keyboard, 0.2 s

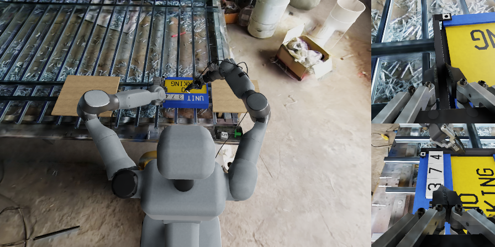R 28 997 848, -76 65 -1, -1 0 100, 2. L -133 1069 914, 1 71 70, 100 -1 0, 12. Camera 1206, 2 86 51, 100 -3 0

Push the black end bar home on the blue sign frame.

R> x2 L> d6 x12
